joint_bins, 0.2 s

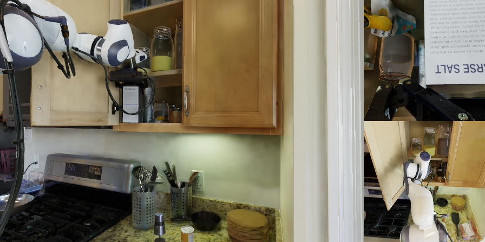R joints 12 22 -3 -63 19 132 -21, 808 187 659, 69 33 -65, -42 91 1, 87. Camera 18 -440 512, 91 42 1, 42 -91 1

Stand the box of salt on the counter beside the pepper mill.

128 128 128 129 127 128 129 138
